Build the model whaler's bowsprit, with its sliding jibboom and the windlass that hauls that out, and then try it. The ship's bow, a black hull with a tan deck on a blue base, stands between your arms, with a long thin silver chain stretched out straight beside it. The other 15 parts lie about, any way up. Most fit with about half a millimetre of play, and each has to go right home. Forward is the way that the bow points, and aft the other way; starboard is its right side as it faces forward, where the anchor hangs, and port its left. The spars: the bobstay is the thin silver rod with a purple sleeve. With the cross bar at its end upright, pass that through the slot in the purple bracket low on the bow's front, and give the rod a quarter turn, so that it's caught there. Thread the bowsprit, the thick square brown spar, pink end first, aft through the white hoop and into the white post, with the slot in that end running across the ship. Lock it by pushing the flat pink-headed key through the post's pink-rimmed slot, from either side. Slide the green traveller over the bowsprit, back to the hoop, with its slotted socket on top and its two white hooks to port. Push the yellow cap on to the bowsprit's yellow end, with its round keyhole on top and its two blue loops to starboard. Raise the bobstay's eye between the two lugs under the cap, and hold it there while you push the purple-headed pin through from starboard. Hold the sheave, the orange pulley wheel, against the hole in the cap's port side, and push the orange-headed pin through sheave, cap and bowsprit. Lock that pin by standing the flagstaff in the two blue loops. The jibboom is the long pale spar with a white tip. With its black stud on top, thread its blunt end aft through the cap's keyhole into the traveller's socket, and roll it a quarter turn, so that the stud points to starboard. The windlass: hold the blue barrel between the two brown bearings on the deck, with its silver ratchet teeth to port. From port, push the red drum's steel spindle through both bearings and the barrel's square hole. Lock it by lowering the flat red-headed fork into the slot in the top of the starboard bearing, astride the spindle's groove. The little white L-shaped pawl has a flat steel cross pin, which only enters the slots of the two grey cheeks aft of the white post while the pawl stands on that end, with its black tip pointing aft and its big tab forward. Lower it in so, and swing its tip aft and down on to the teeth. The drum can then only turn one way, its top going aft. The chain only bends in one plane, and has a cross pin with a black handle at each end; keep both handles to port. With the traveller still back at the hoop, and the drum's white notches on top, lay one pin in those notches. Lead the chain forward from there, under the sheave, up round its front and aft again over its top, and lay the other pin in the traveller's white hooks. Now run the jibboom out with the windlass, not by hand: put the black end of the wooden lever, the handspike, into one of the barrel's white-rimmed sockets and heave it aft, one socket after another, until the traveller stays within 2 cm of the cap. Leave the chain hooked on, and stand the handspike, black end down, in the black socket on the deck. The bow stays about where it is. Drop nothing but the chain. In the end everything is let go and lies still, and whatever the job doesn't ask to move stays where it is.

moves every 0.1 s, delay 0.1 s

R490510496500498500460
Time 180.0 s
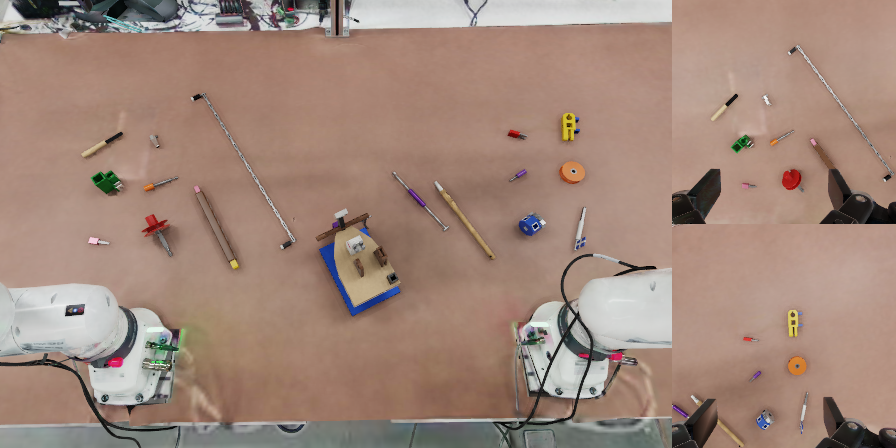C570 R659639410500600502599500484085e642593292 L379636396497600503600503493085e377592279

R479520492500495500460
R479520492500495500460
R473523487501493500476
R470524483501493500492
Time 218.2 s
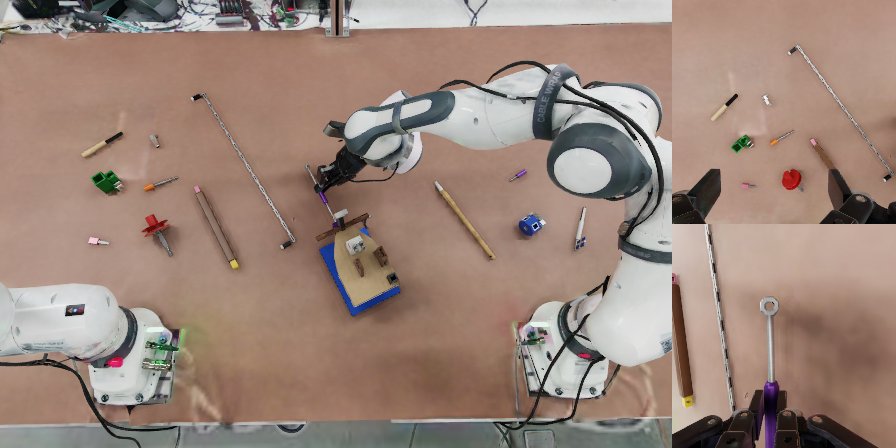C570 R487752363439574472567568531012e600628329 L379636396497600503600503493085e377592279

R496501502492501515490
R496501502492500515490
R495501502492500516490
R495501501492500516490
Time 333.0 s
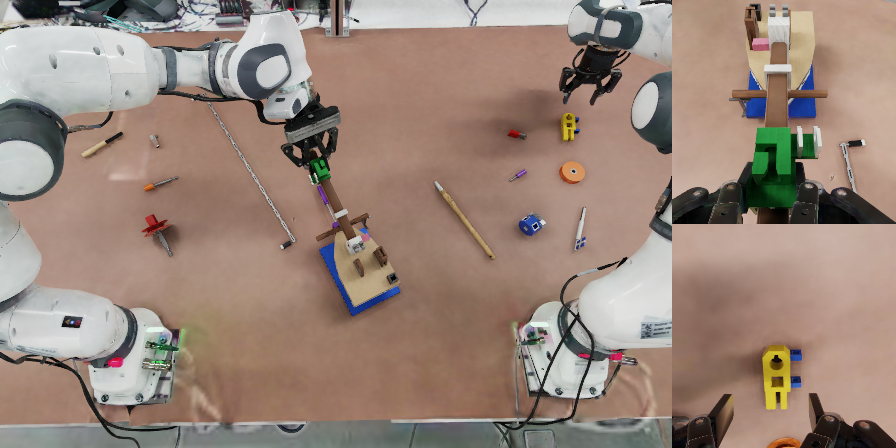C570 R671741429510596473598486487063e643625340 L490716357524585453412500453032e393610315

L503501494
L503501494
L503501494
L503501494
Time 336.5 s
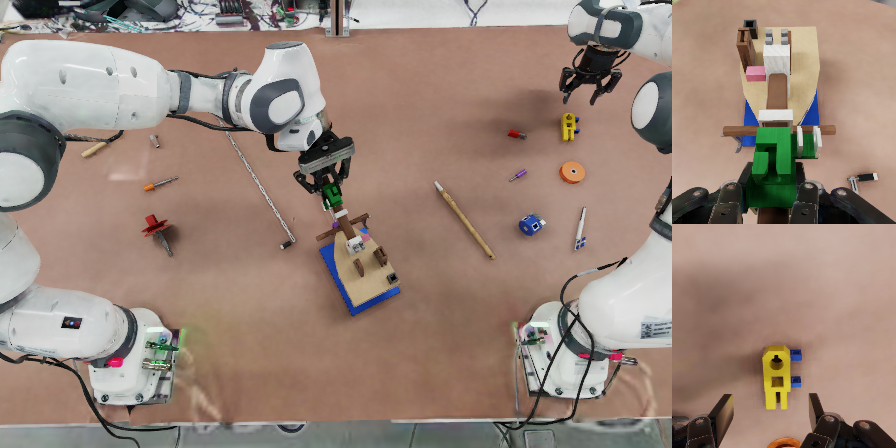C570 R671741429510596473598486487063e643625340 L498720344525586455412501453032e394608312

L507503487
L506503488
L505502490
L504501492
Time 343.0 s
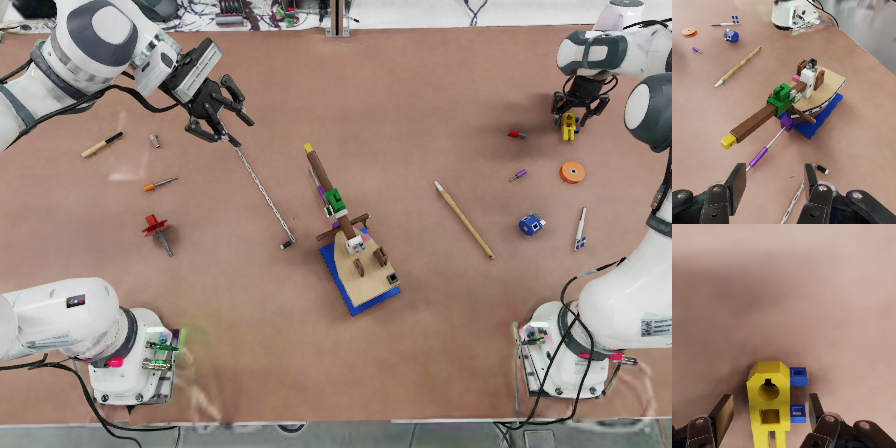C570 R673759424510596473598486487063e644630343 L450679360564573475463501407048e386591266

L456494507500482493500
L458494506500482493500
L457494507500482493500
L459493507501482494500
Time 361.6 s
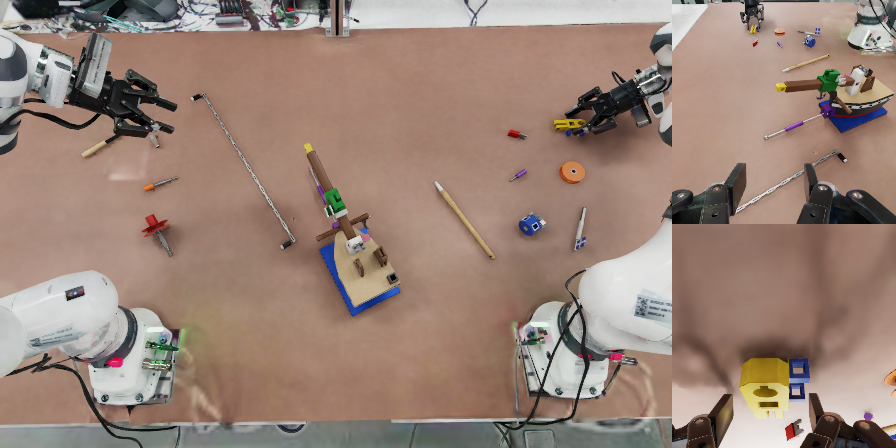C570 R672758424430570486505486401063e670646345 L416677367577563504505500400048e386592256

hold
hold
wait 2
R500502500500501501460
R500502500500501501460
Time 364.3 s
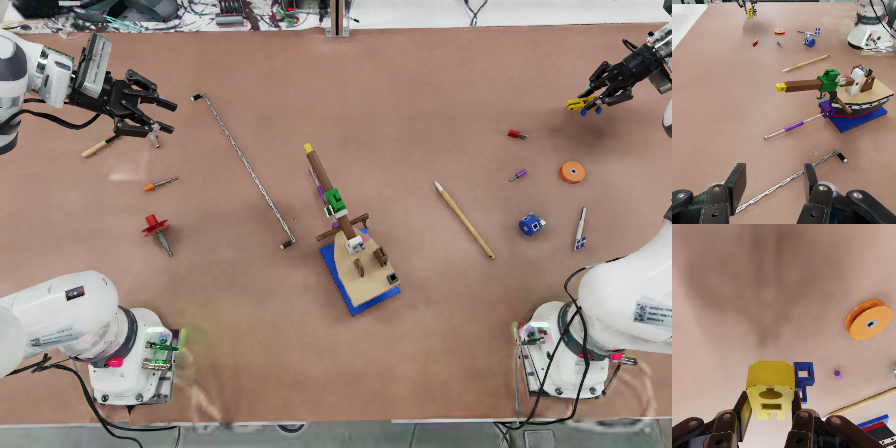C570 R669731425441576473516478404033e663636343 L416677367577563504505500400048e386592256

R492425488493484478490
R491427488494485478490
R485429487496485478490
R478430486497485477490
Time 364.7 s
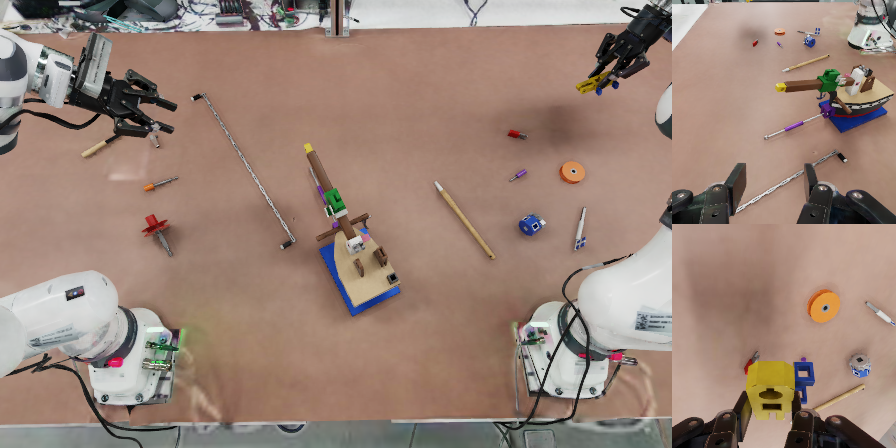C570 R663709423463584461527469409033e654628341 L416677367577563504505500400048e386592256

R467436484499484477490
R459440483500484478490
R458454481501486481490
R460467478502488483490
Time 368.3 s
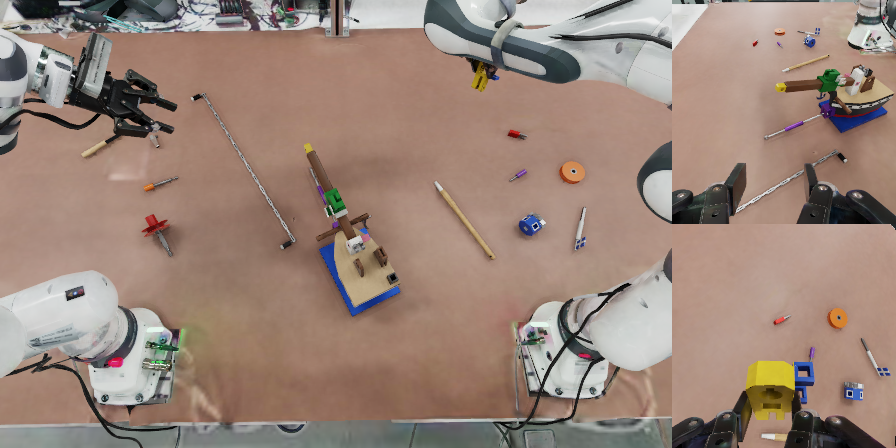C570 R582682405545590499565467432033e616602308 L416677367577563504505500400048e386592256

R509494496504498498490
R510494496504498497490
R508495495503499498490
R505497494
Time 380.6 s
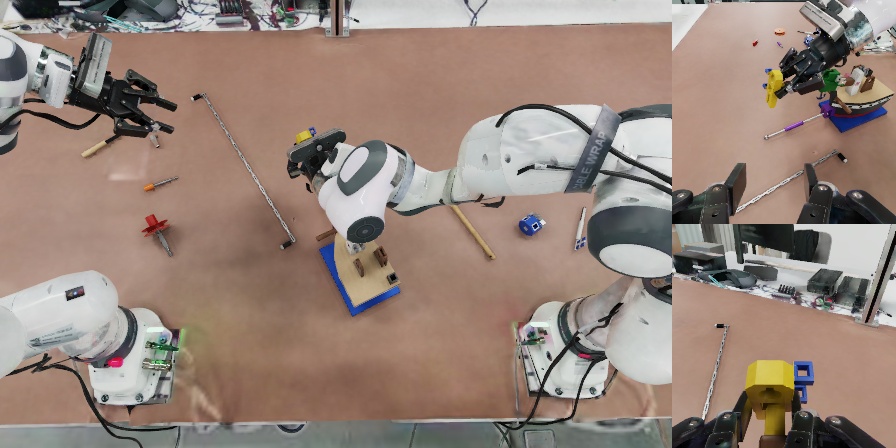C570 R480710374462550578588496546033e595609299 L416677367577563504505500400048e386592256

R507504490
R507504490
R507504490
R507504490
R507504490
R507504490
R507504490
R507504490
R505503494
R504502498
R503501502
R502501506
R502500506
R502500506
R502500506
R502500506
R502500506
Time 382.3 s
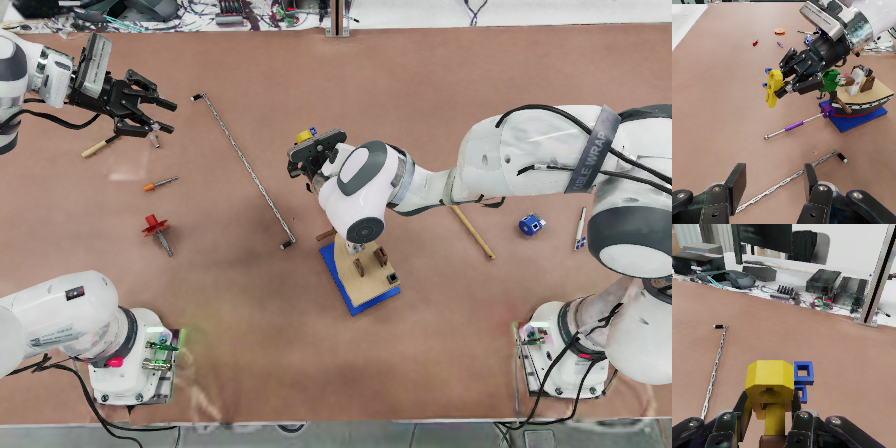C570 R480710375462550578589496546033e595609299 L416677367577563504505500400048e386592256

R502500504
R502499502
R501498499
R501498496
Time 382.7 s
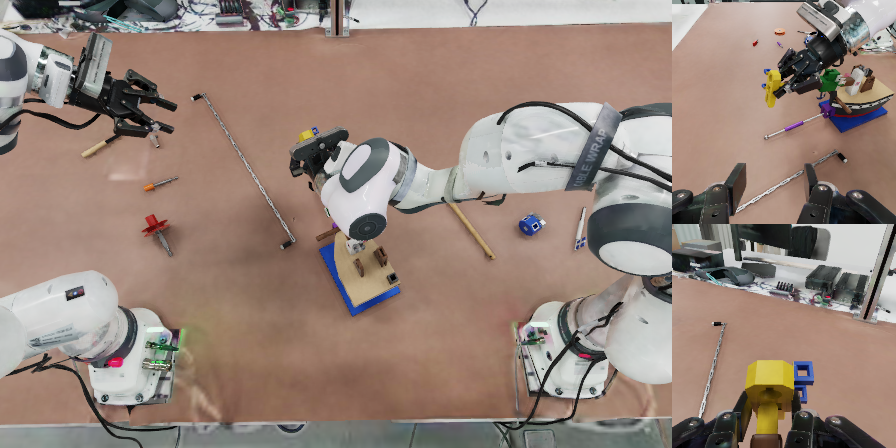C570 R481711375462551577589496546033e595609300 L416677367577563504505500400048e386592256

R501498495
R502499493
R503499491
R504500490
R504500490
R504500490
R504500490
R504500490
R504500490
R504500490
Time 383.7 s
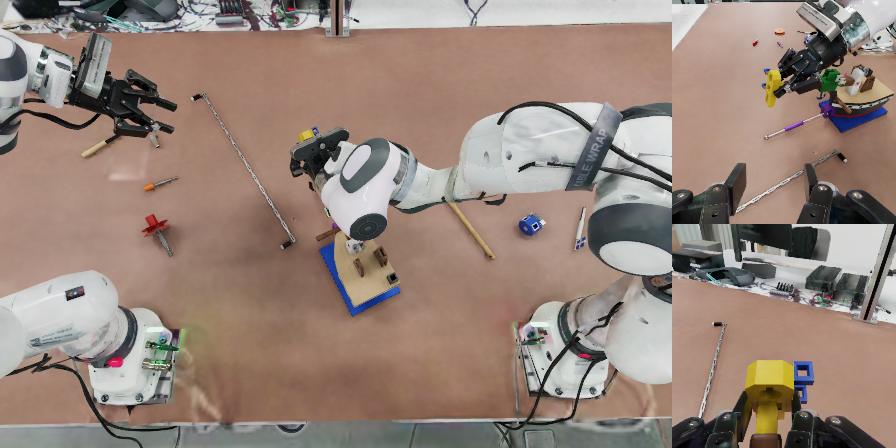C570 R481711375462551577589497546033e596608300 L416677367577563504505500400048e386592256

R504500490
R504500490
R504500490
R504501490
R504501490
R504501490
R504501490
R502499493
R500497496
R498496499
R497494502501500500490
R497494502
R497494502
R497494502
R497494502
R497494502
R497495501
R498496500501499501490
R500497499
R501499498500499502490
R502500497
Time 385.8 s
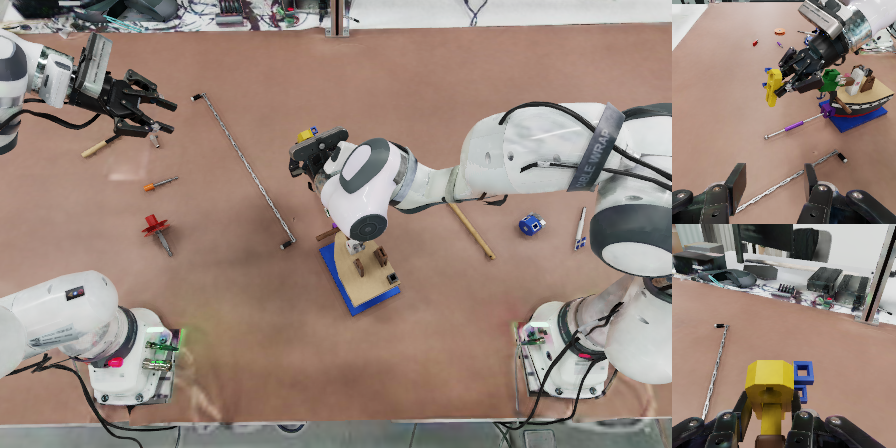C570 R481710375461550577588497547033e596608300 L416677367577563504505500400048e386592256

R503501496499499503490
R504501496500500501490
R504501497501500499490
R505501497502501497490
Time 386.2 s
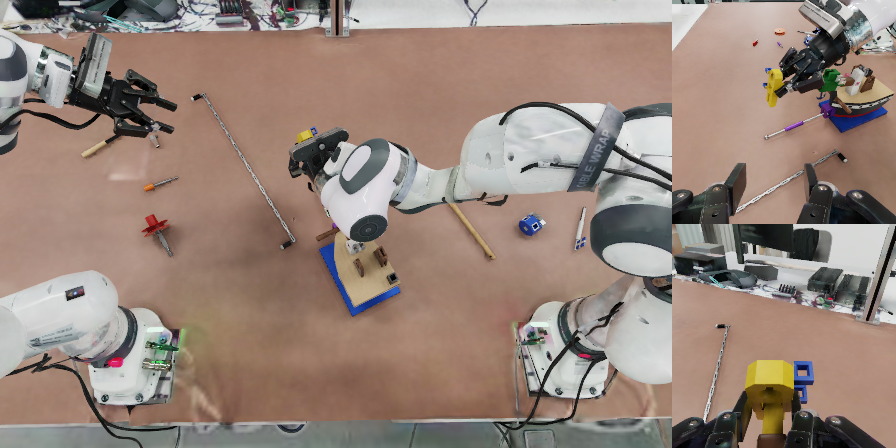C570 R481710374461550577588498547033e596608300 L416677367577563504505500400048e386592256

R505501497503501495490
R505502496502501496490
R505503495
R505504494500500500490
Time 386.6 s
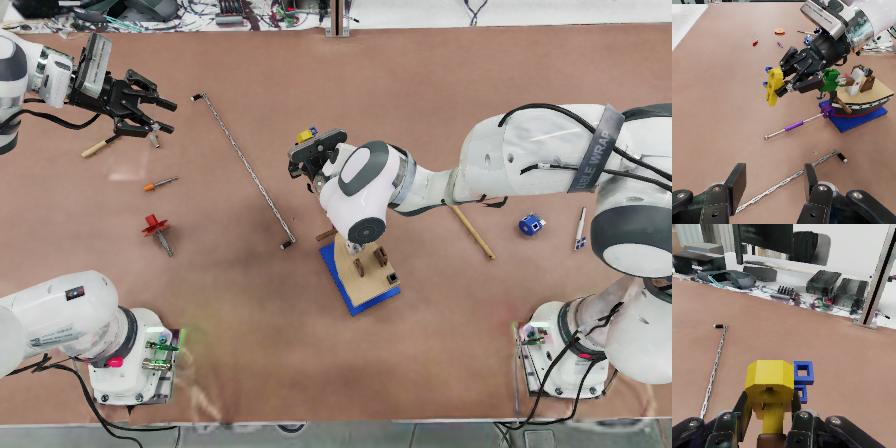C570 R481709374462549578588495546033e596608299 L416677367577563504505500400048e386592256

R506504493499500501490
R505504493
R505504493
R505503494
R504501495
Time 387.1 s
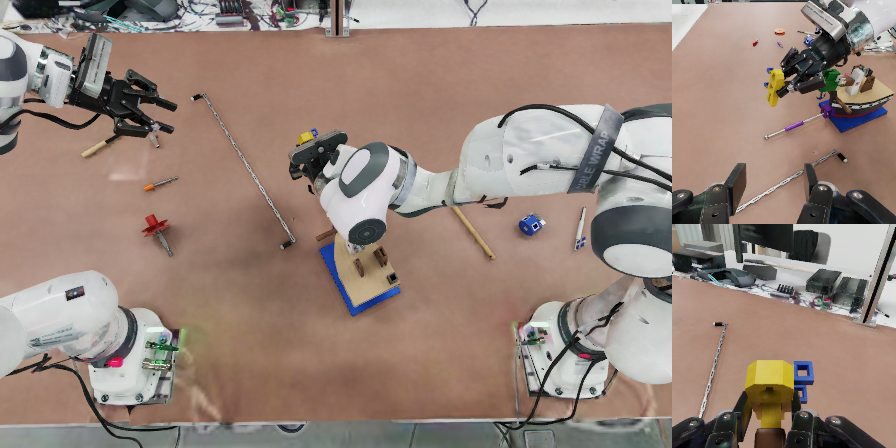C570 R481710374462550578588494547033e596608299 L416677367577563504505500400048e386592256

R503500496
R502499497
R501499498
hold
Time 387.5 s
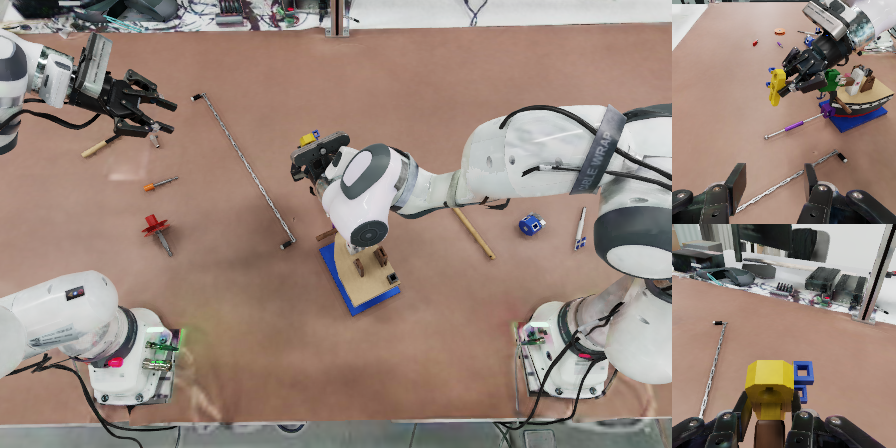C570 R482710373462550578589496546033e596608299 L416677367577563504505500400048e386592256

hold
hold
hold
hold
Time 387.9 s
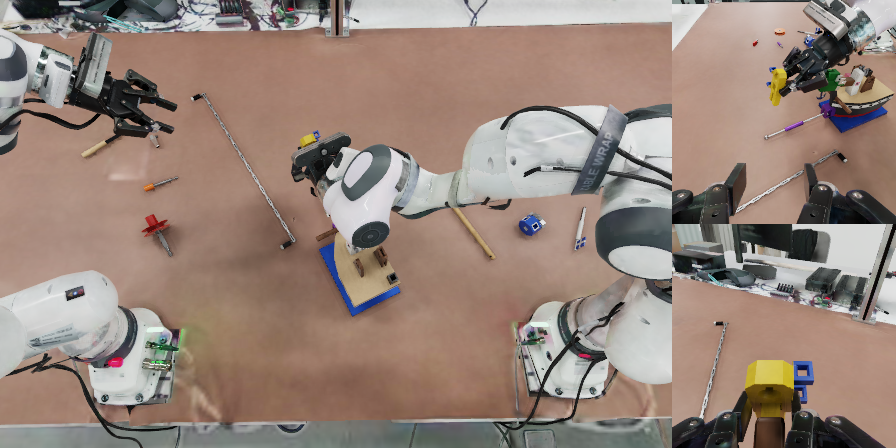C570 R482711372462550578589496546033e596607299 L416677367577563504505500400048e386592256

R500500499
R502501497
R503502495
R504502494
R505502494
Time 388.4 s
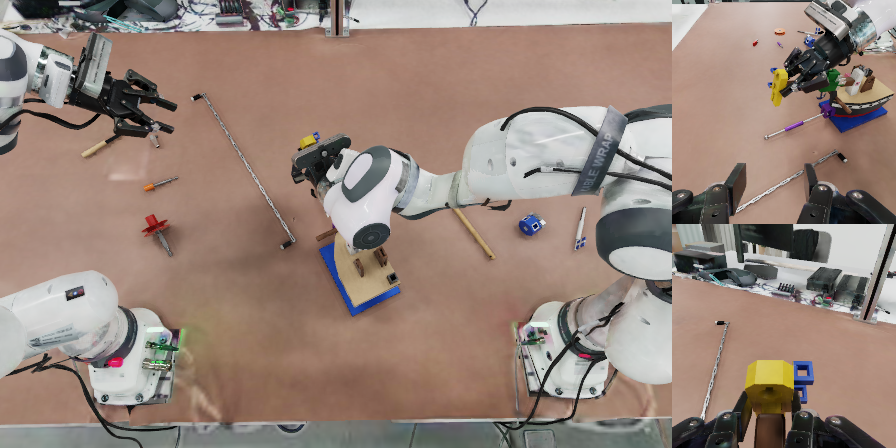C570 R482711371461550578588496547033e597607298 L416677367577563504505500400048e386592256

R506502494
R505501496
R504501498
R503501499
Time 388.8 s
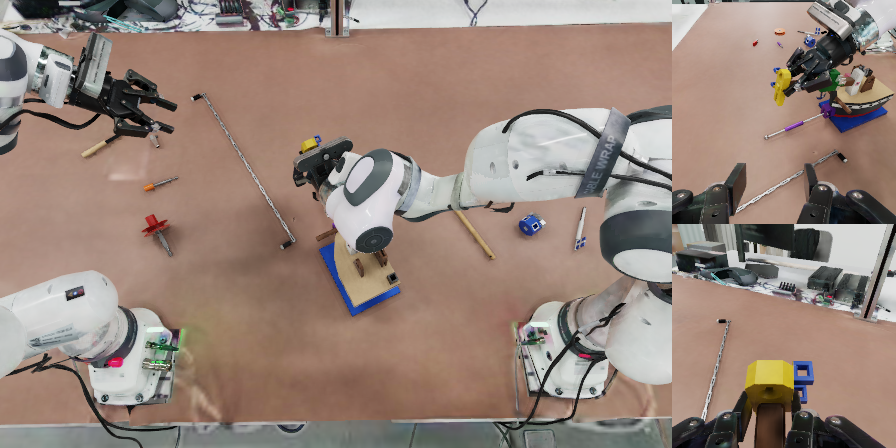C570 R483711370461550577588496547033e597607298 L416677367577563504505500400048e386592256

R503502499
R503502499
R503502499
R503502499
R502501498
R502501498
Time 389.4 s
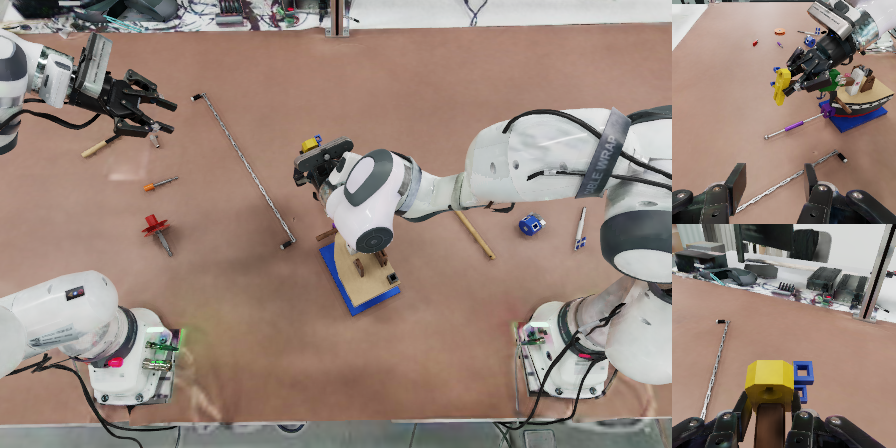C570 R483711370461550578588496547033e597607298 L416677367577563504505500400048e386592256

R502501498
R502502498
R501502498
R501502498
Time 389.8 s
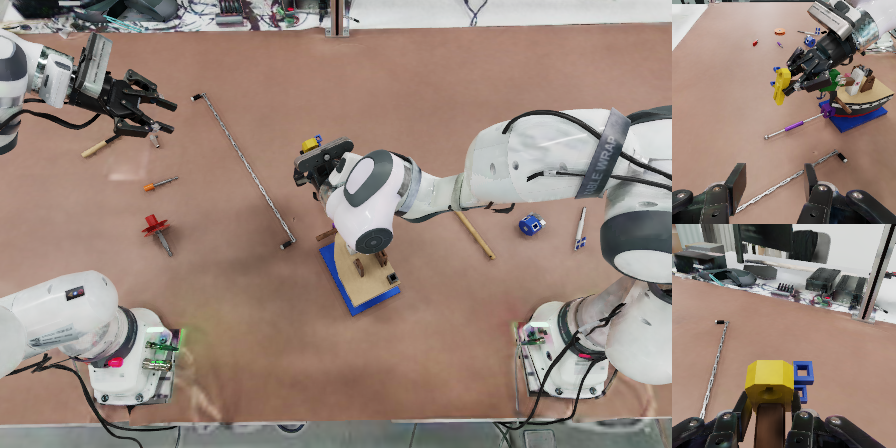C570 R484711370461549578588496546033e597607298 L416677367577563504505500400048e386592256

R501502498500500500514
R501502498500500500514
R501502498500500500514
R501501499500500500508
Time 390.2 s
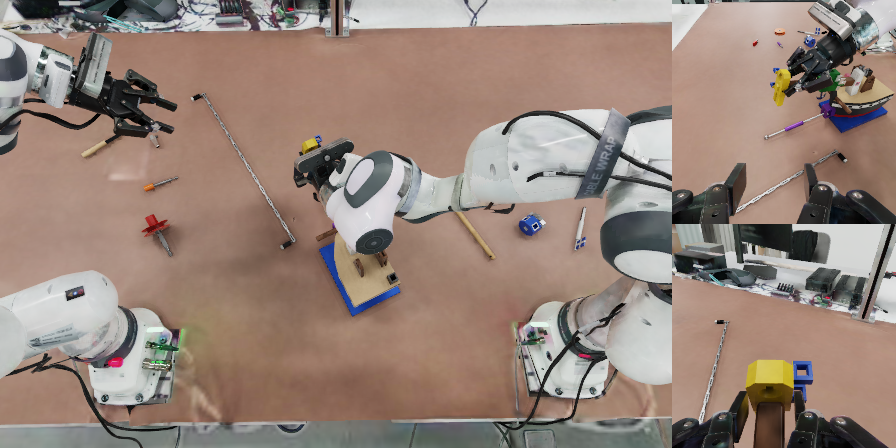C570 R484712369461550578588496547043e597606297 L416677367577563504505500400048e386592256

R499497503
R497495506
R497496506
R497498505
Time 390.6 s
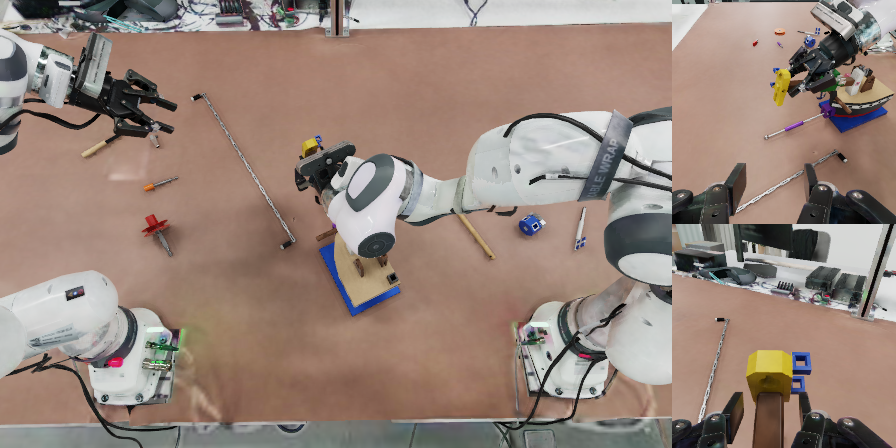C570 R485712368461549578588496547047e598606297 L416677367577563504505500400048e386592256

R497500504
R497501504
R496501504
R496501503
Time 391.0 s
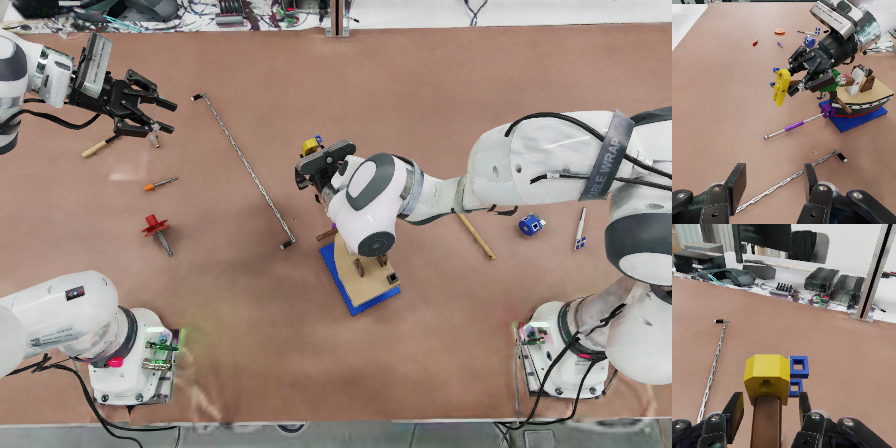C570 R485711369462549578589496546047e598606297 L416677367577563504505500400048e386592256

R496502501
R496503500
R497504500
R497504500
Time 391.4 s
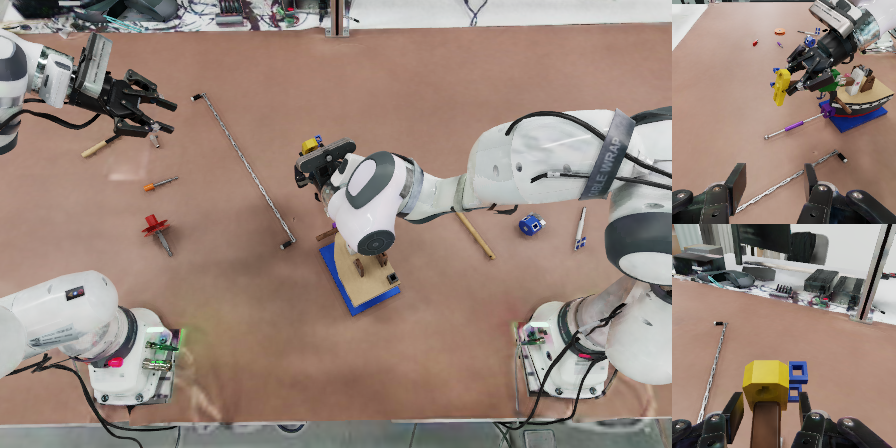C570 R485710370462549578589496546047e598606297 L416677367577563504505500400048e386592256

R497504500
R497504500
R498503500
hold
hold
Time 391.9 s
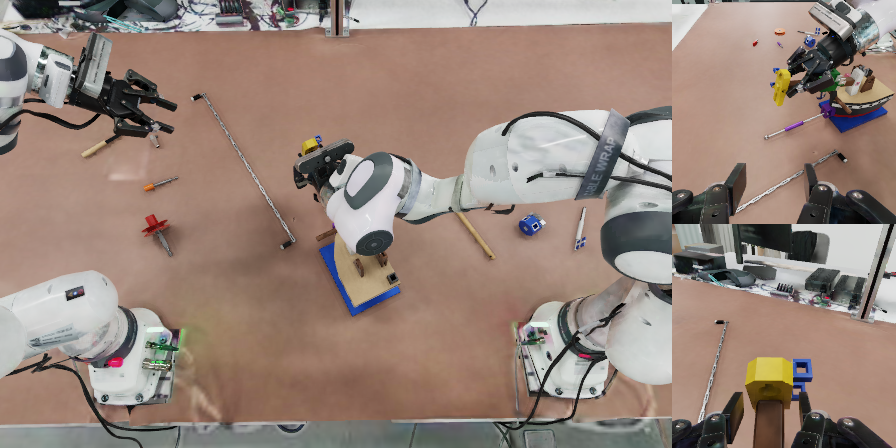C570 R484712370462549578589496546047e597607297 L416677367577563504505500400048e386592256

hold
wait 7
R503496495 L512510497495498499500
R505493491 L523519495490496497500
R505493491 L522519496490496498500
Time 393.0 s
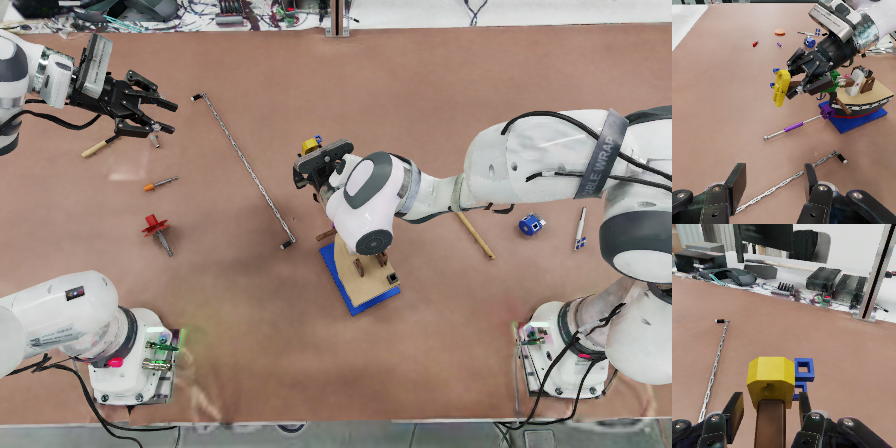C570 R483712369461549578588496547047e597607298 L417678367578563503506498400048e386592256

R508492490 L527524496488495497500
R511490489 L530527498486494496500
R513490488 L533530498484493495500
R516489487 L536534498483493495480
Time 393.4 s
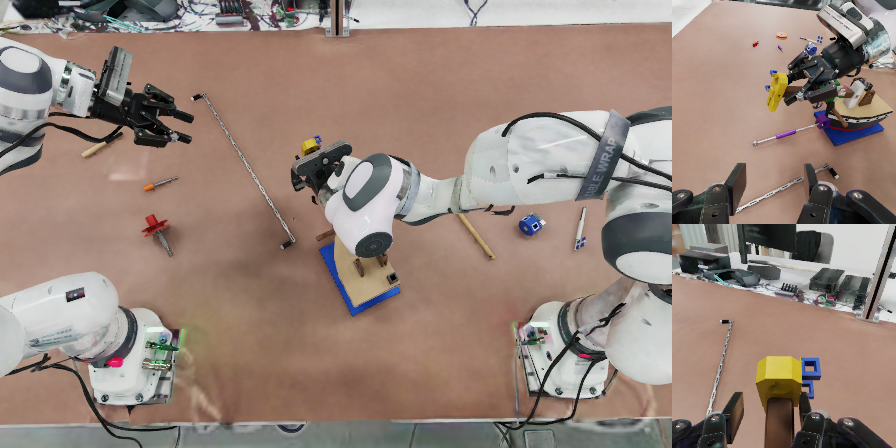C570 R482711368460549577588496548047e597606297 L425683364580560502511488401048e386592256

R517489485 L538535498482493494480
R518489485 L537534499482493494482
R521489483498504497500 L538534499482493494500
R524489482497506495500 L539534498481493494500
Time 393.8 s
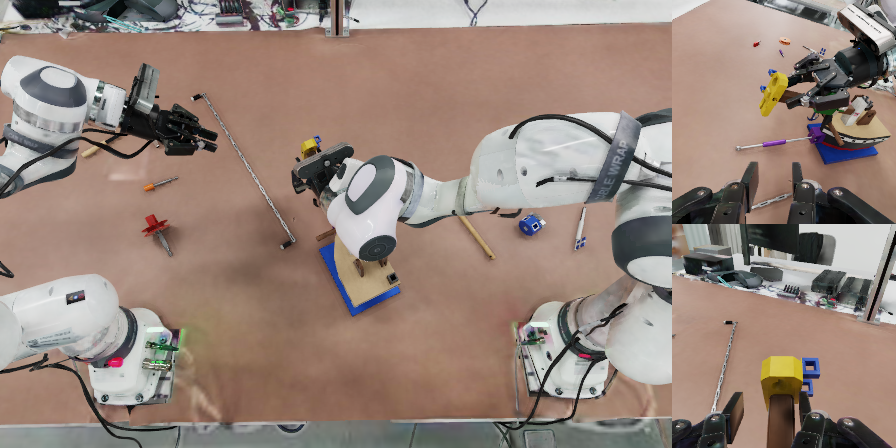C570 R483709365460549577587496548047e599605295 L436693362583555500519471406029e385591263

R525489482497507494500 L538533498482494495500
R527488483496508493500 L539533498482494494500
R531489484496509491500 L541534498482493494500
R532490485496509491500 L540533498482493494500
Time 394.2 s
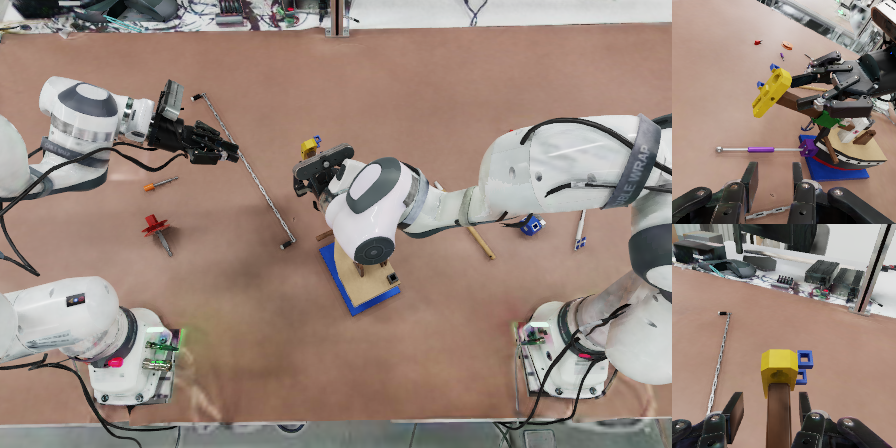C570 R486707362465555576589493545047e602603293 L445701361586551498523458412029e383591270

R536492487495510489500 L541534497482494494500
R541495489493511488500 L541534497481494494500
R542496491492511488500 L541532498482494494500
R544497493491510487500 L543532499482493494500
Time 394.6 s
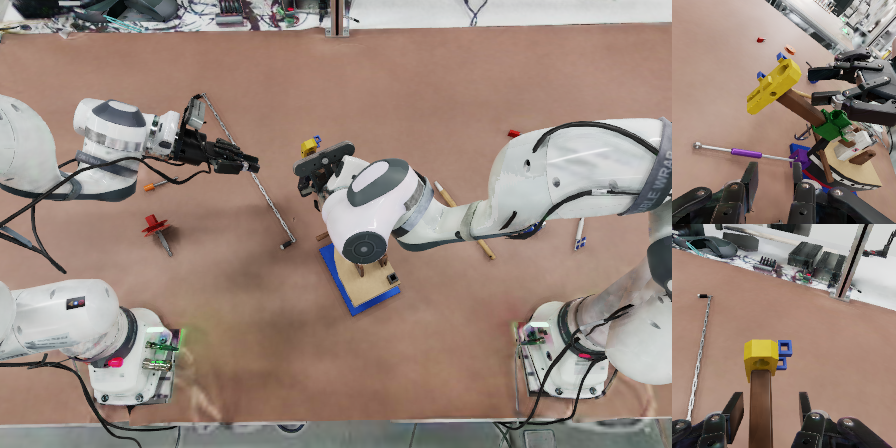C570 R492705359477562575591487539047e604601291 L455710358588547498527444422029e382592280

R545498494490510487500 L545532500482493493500
R544499495490509488500 L544531501482494493500
R545499494488509488500 L545532501482494493500
R547500493487509487500 L546533502482493493500
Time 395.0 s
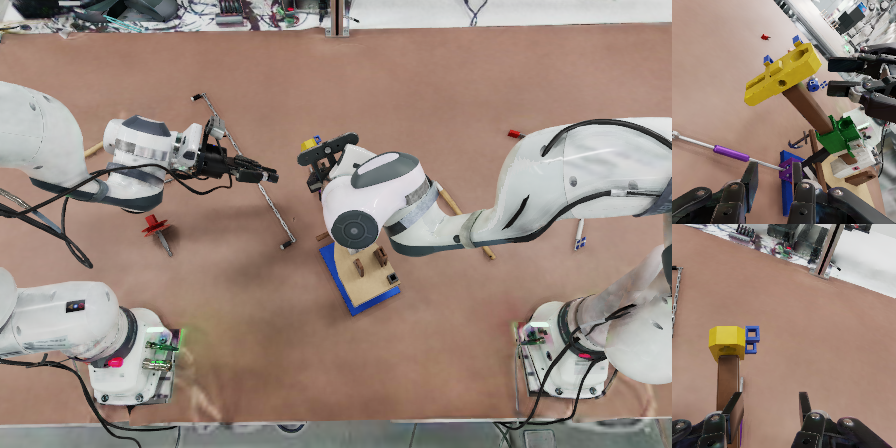C570 R501705360491571569592479534047e607599290 L465719356591542498530432433029e381596292

R544499493488508488500 L543531502483494493500
R546498492485508488478 L533522503488496495500
R548499492482508488478 L523513506492498496500
R551498492479508488479 L515506508495499497500
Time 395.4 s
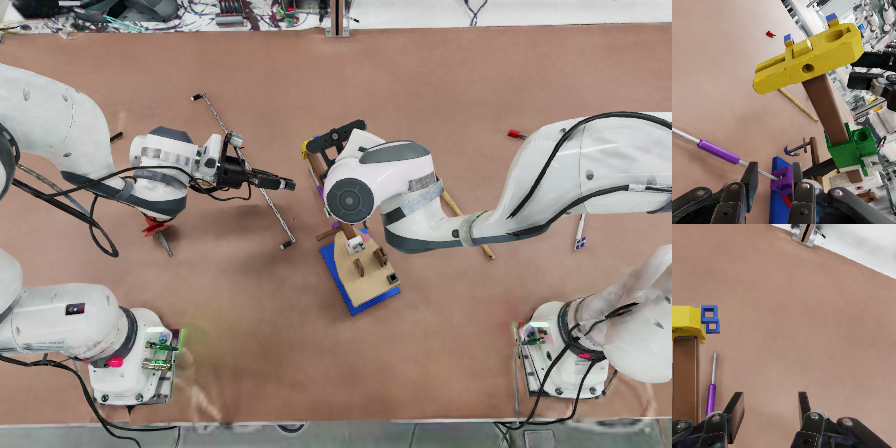C570 R511705360504580559591472531038e610598289 L473727355593537498530422445029e381601303

R551497493478507489495 L512501508497499498500
R550497492477507490500 L511500506498500498500
R549497491475506491500 L510500505498500498500
R545497491476505494500 L509501504
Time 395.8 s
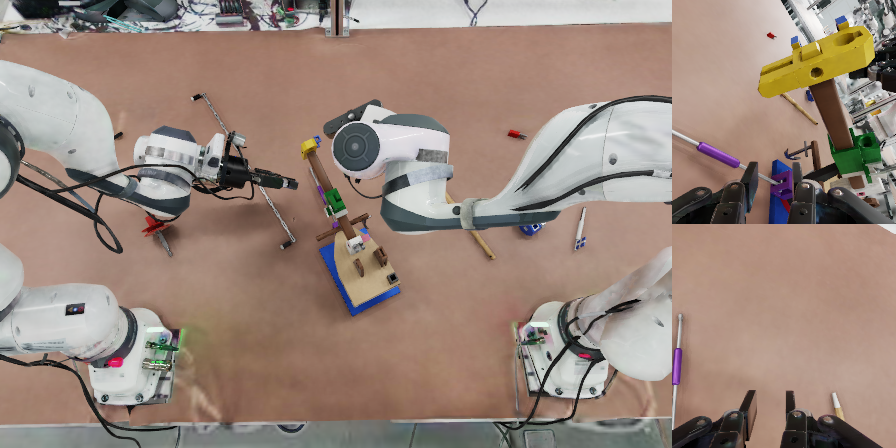C570 R524705360517590540589469533025e613597290 L475727356593536498529421446029e381602306

R540497491478504496500 L507503502
R534497490481504497500 L504503501
R524497489487503498500 L502503500
R520497487488503499500
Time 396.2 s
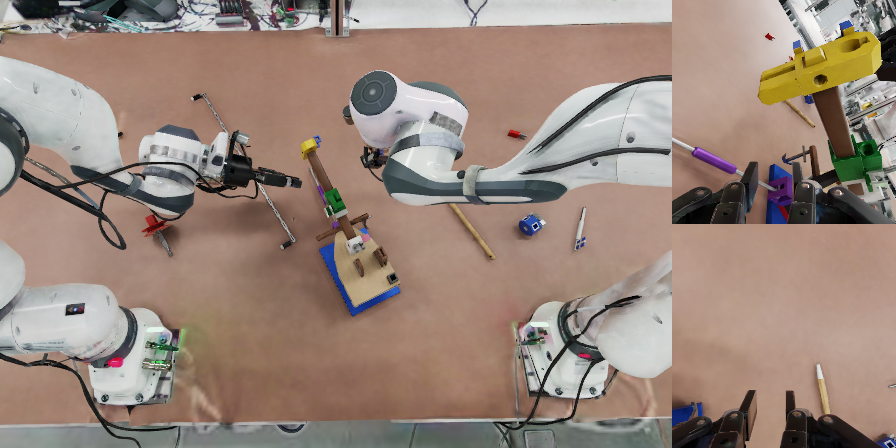C570 R535706362522595521589472537025e616596291 L477728357594535498528420448029e381603308

R517497486489503499500
R518496486489503499500 L499498499
R517495488490503500500 L498498499
R517495489490503500500 L498498499
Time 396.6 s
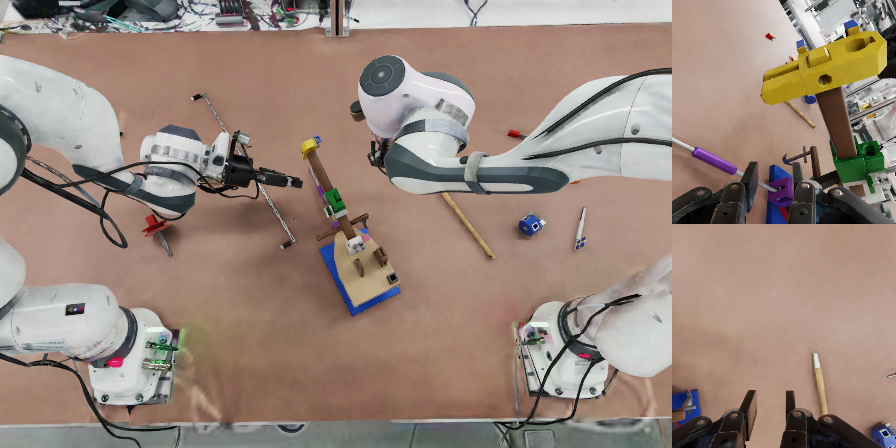C570 R538706361522597513589474538025e617596291 L477728357594534497528419448029e381604309

R517495489490503500500 L498498499
R516495488490503500500 L498498499
R513495488492502500500 L498498499
R510495488494502500500 L498498499
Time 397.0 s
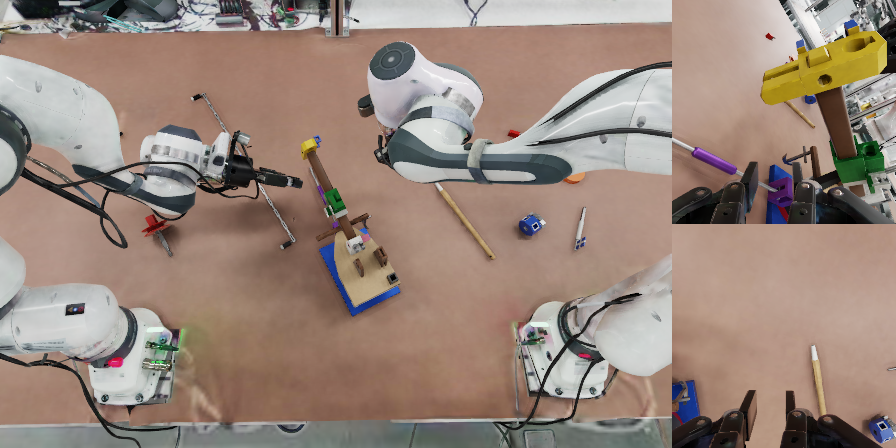C570 R542706362522597507589477539025e617596292 L477728357594534497528419448029e381604309

R507495487495502499500 L498498499
R506495486495502499500 L498498499
R506495486495502499500 L498498499
R505495487496502500500 L498499499
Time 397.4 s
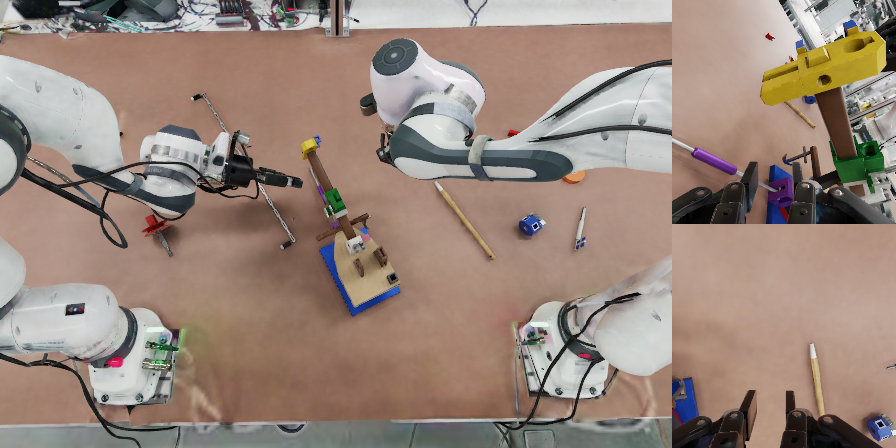C570 R543706361523597505589477540025e618596292 L477728357594534498528420448029e381604309

R504495490497502500500 L498499499
R503496493 L498500498
R502499495 L498501498
R501501497 L498501497
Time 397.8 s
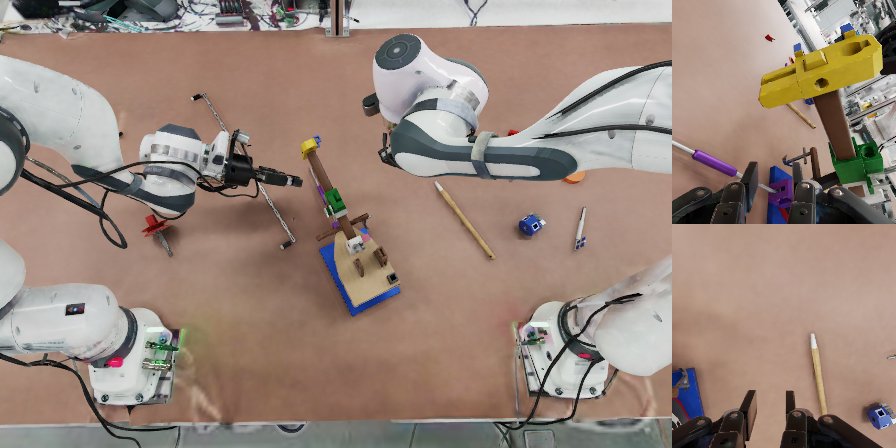C570 R544704359523597501590479539025e618595291 L477727357594535498528420447029e381604308

R500502499 L499501498
R501503499
R501503500
R501503500
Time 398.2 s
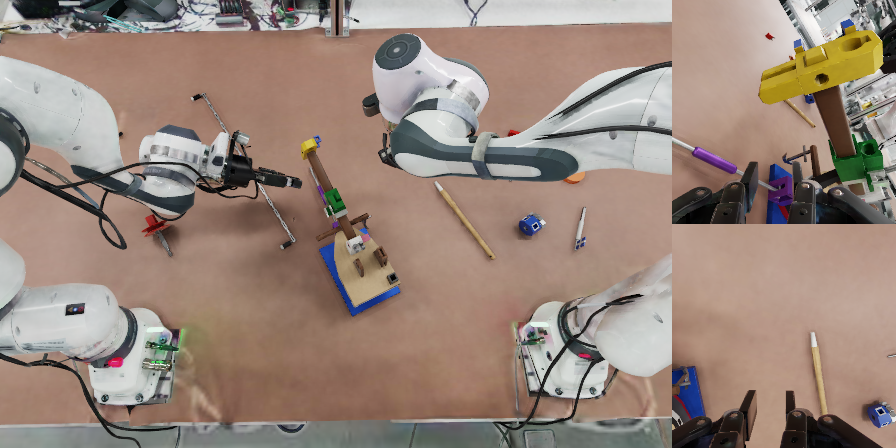C570 R544704359523597501590479539025e619595291 L477728357594535498528420447029e381603308

R501502500
hold
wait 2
R511501500493501502500
R524500500486501504500
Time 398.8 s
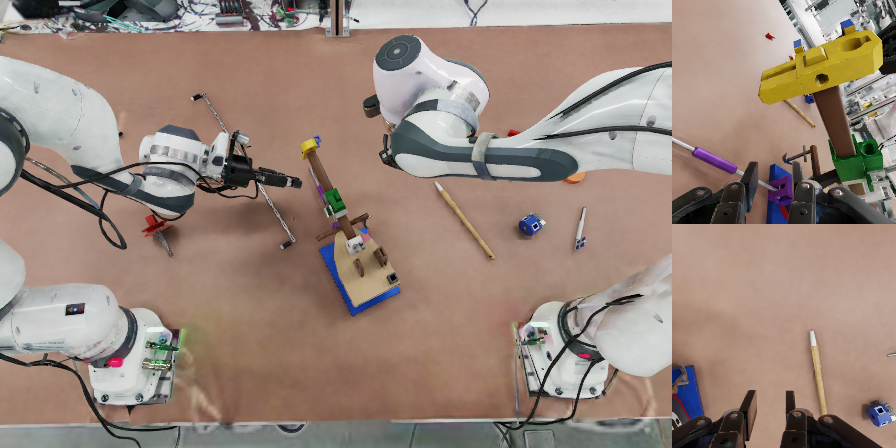C570 R544705358523597500590479539025e619595291 L477728357594535498528420447029e381603308

R534501502480501507500
R538501504478502509500
R525509503478502511500
R510518500479503513500
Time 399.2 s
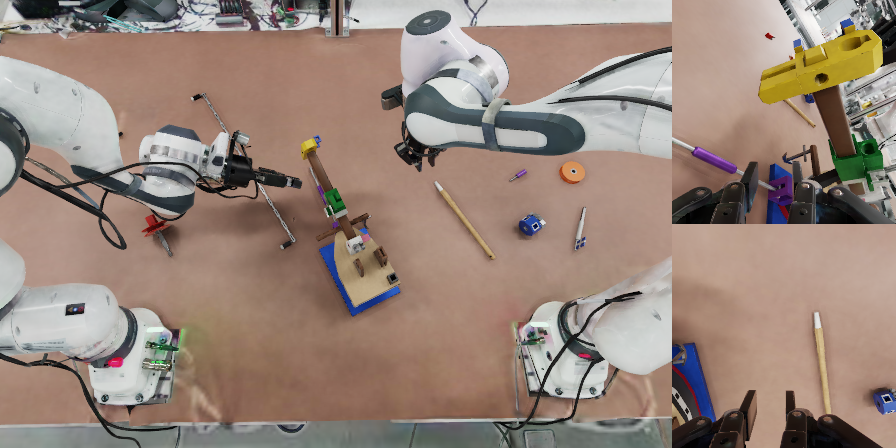C570 R554706359514596477592496540025e620595294 L477728356594535497528420447029e381603308

R491526498481503514500
R478533498481503515500
R470536500483503517500
R465536505485503519500
